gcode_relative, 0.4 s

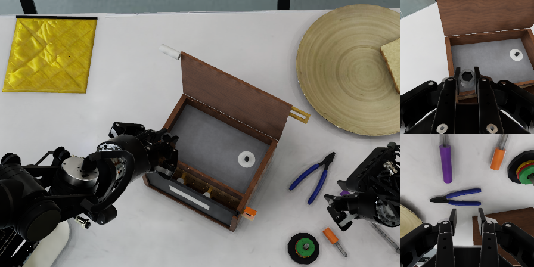R 360 -256 87, 34 34 -88, -69 72 1, 35. L 445 53 176, 50 -48 -72, -64 -76 7, 22. Camera 101 5 1175, 33 -1 -94, -3 -100 0

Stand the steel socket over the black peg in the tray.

T1 G91 G1 X-7.2 Y-48.8 Z-25.1 A-1.9 B1.2 C-3.3 S35.6
T2 G91 G1 X-2.4 Y-39.3 Z0.1 A-0.3 B-0.6 C-10.4 S0.0
